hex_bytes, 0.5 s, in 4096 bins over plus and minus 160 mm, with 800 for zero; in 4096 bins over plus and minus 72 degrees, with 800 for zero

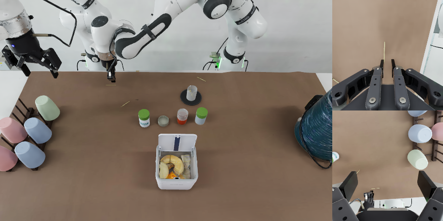R -383 518 512, 0 100 -1, -100 0 8, 88. L -257 849 825, -2 100 5, -8 -5 100, 18. Camera 889, 2 81 59, 100 -2 0

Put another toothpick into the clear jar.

8008008008008008000007F87FB8767F77FB807CA6
